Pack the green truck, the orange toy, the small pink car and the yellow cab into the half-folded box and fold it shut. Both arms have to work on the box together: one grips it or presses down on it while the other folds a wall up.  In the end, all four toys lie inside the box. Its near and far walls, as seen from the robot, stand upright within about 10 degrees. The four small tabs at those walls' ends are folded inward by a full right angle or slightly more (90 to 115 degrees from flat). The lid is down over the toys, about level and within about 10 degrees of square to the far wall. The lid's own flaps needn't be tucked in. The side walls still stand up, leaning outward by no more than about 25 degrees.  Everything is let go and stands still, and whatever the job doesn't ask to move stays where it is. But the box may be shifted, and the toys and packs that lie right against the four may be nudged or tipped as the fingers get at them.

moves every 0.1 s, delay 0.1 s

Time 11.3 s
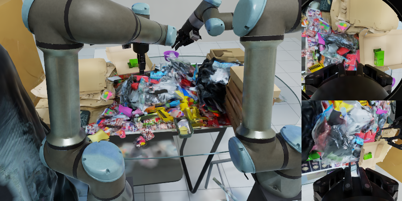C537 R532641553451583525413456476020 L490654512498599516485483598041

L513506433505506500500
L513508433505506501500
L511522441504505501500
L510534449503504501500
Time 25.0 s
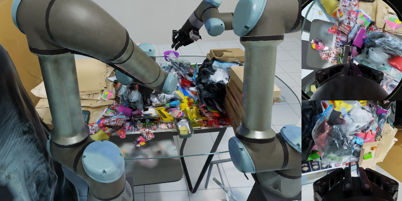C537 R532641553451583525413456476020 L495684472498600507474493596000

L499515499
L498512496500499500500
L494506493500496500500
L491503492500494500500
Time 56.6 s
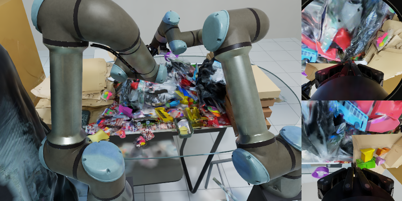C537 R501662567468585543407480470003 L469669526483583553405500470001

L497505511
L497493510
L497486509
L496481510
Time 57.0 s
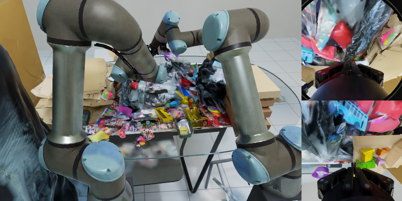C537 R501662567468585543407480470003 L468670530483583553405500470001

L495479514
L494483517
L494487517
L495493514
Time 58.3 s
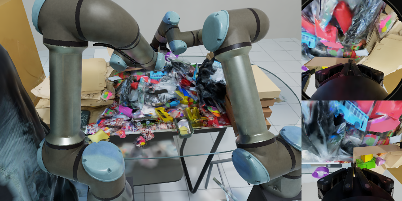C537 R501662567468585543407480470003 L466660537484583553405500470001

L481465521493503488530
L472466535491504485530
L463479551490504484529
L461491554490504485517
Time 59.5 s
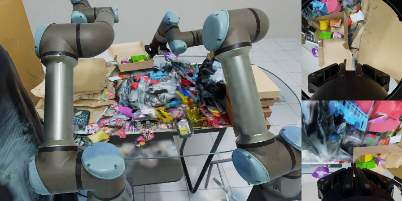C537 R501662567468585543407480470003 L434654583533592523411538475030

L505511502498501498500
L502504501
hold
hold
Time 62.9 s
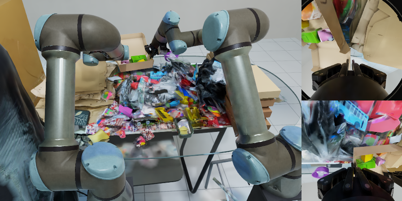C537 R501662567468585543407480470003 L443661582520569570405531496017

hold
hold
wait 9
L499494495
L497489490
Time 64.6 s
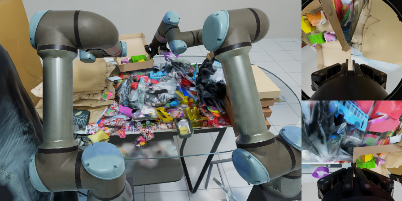C537 R501662567468585543407480470002 L441652577521569569404527502017

L505476509503527520514
L509476516504531523514
L513479526504535526513
L515485529504535527500
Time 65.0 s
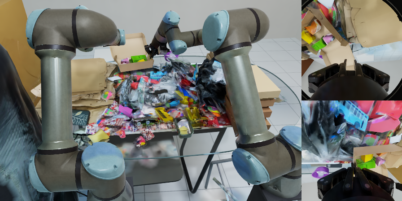C537 R501662567468585543407480470002 L443643582526573563408499539031

L518486533504536527500
L517486532504536527500
L516493530503533525500
L516498527503530523500
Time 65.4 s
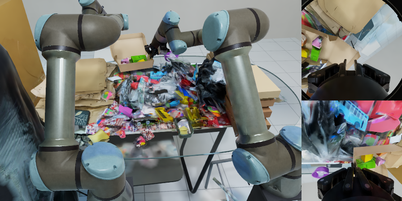C537 R501662567468585543407480470002 L448637592527578556434472570031

L514507522503524518500
L513510517502520515500
L509512511501513511500
L507509508501510508500
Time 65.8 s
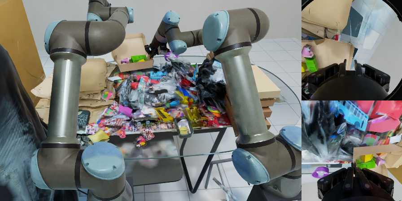C537 R501662567468585543407480470002 L453638600525582551466458584031

L504507504500505504500
L502506502
L501505501
L500505501
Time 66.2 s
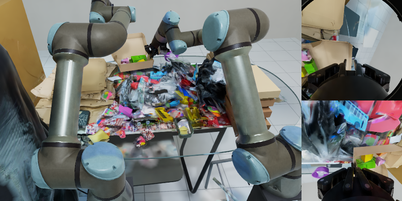C537 R501662567468585543407480470002 L454639601524583550473456586031

L500504500
L500504500
L500503500
hold
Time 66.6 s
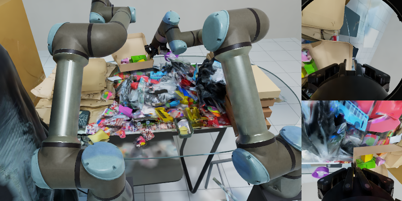C537 R501662567468585543407480470002 L454639602524583550473456586031

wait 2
L500506502
L499511504
L498516507
L497517508
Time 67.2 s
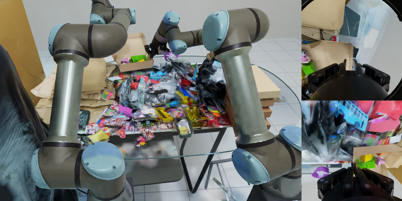C537 R501662567468585543407480470002 L454642602524583550474456586031

L497516507
L497514506
L499508502500499500470
L499504499500499500470
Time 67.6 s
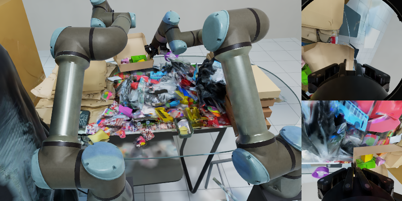C537 R501662567468585543407480470002 L454648605524584550474456586030

L500501496500499500471
L501497496501500500486
L501497498
L501498499
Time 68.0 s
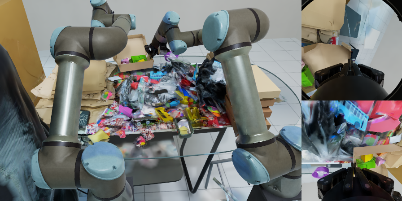C537 R501662567468585543407480470002 L453649604523583550473456586003

L502491495
L503485491502500500498
L507472481503500500498
L509465475504500501498
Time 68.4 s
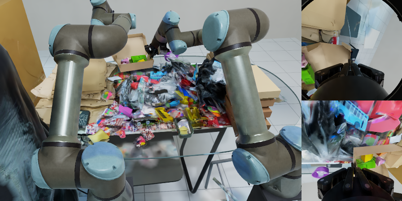C537 R501662567468585543407480470002 L454646602523583551473455585003

L512460467505500501498
L512462463505500502498
L513467458505500501498
L514471455505500501498
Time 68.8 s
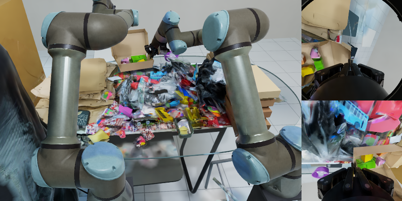C537 R501662567468585543407480470002 L458634590522581555474450583003

L515478452505500501498
L516482451505500502498
L515489452505500502498
L514494454505500501498
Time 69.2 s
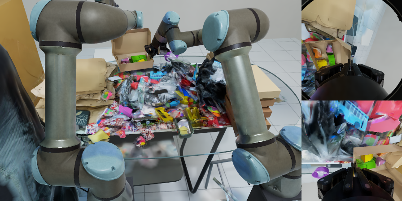C537 R501662567468585543407480470002 L464627573520578560475445580003

L510498464504500501498
L508499474
L504498488
L501498495
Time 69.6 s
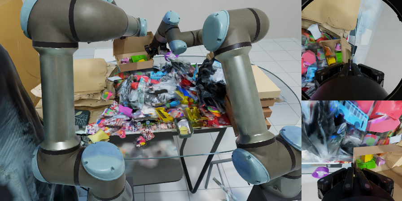C537 R501662567468585543407480470002 L468627560519576562476442578003

L500497500
L500497500
L500497500
L500497500
L500497500
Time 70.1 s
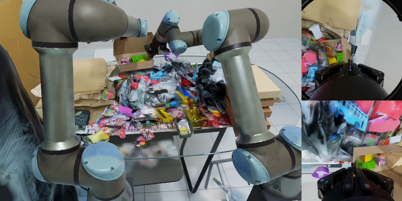C537 R501662567468585543407480470002 L468627560519576562476442578003

L500498500
hold
hold
hold
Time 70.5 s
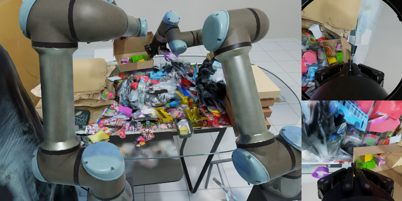C537 R501662567468585543407480470002 L468627560519575563476442578003

hold
R500500500500500500514
R500500500500500500514
R500500500500500500513
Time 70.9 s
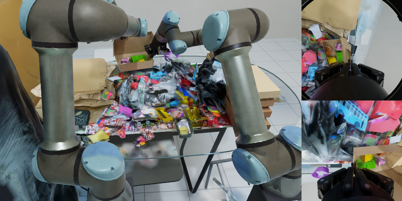C537 R501662567468585543407480470015 L468627560519575563476442577003

hold
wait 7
R502494497
R504488494
R511477490499500501500
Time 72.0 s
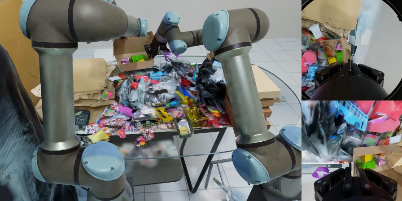C537 R502662566469585542407480470016 L468627560519575563476442577003

R516470489
R532469492496500505500
R544471496492499508500
R554473501490499511500 L501504493503500500498
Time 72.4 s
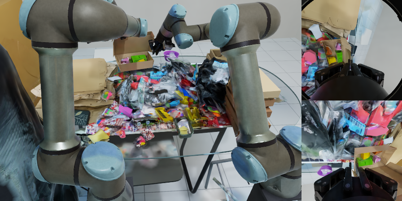C537 R509653563466585539407476471016 L468627560519575563476442577003

R554474502490499511500 L502508487505499501498
R547478502492499509500 L505513477508499502498
R540481502493499508500 L508515473509499503498
R526486501495499505500 L509520470511500504498
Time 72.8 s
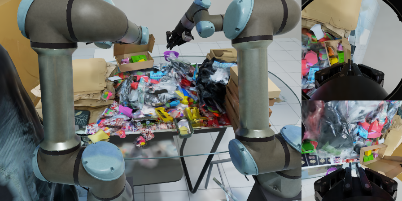C537 R529645564453584527412460474016 L469631553517570569476435572003

R520488502497500504500 L509521471512500504498
R509492501 L508525474512500504498
R505494501 L508527476511500504498
R500497500 L507530480511500504498
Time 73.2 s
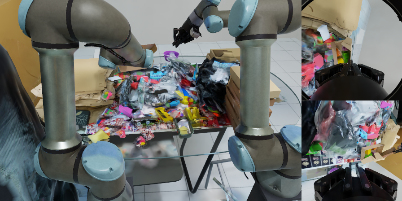C537 R534642564451583525414456475016 L472639543514560579480424561003

R500498500 L506533481511500504498
L504535485511500504498
L503537488511500504498
L502531493509500503498
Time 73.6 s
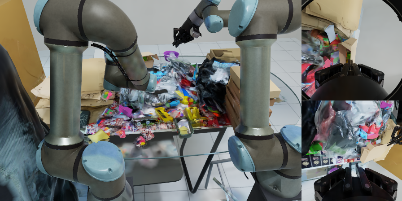C537 R534642564451583525414456475016 L474651538512549587484415550003

L502525496507500502498
L501512499503500501498
L500506499
hold
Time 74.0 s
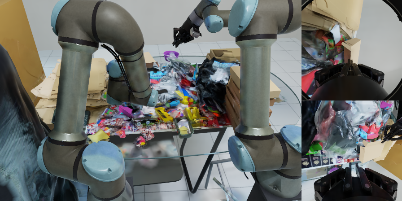C537 R534642564451583525414456475016 L475657537511544589485412545003

hold
hold
hold
L500499500501500500516
L500500500500500500516
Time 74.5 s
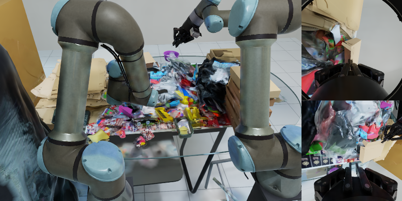C537 R534642564451583525414456475016 L475657536511544589485412545003

L500500500500500500516
hold
hold
hold
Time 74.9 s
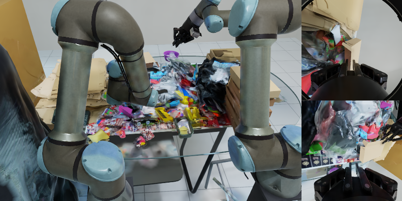C537 R534642564451583525414456475016 L475657536511544589485412545019

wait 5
L499496493
L498493486
L496485475499499500500
L495480471498499500500
L492470472492497500500
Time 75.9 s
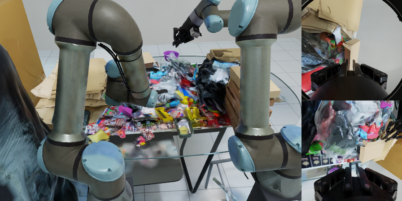C537 R534642564451583525414456475016 L474654531511544589485412545019

L491466477486496499500
L491468484486496499500
L494477488490497499500
L496490495496498500500
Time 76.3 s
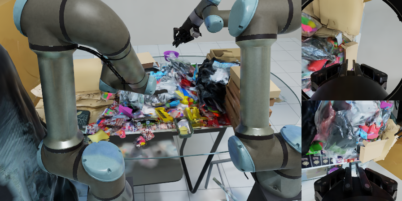C537 R534642564451583525414456475016 L471643523508556582482420557019

L499495498
L500501500
hold
hold
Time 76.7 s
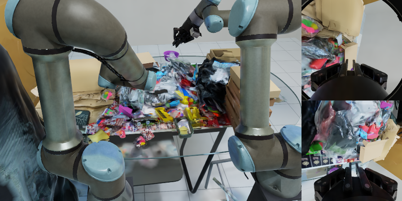C537 R534642564451583525414456475016 L471641522507558581481421558019

hold
hold
hold
hold
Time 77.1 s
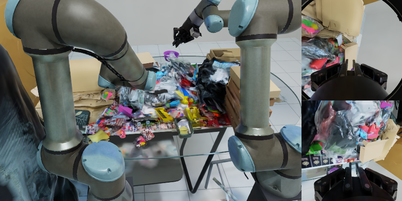C537 R534642564451583525414456475016 L471641522506558581481421558019

hold
hold
hold
hold
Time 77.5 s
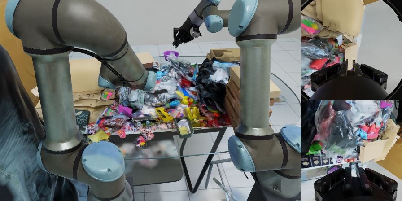C537 R534642564451583525414456475016 L471641522506558581481421558019

hold
hold
hold
hold
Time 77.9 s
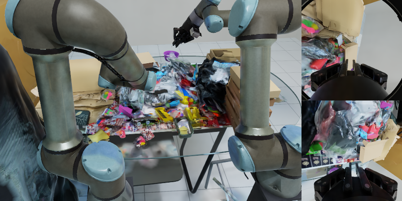C537 R534642564451583525414456475016 L471641522506558581481421558019

done
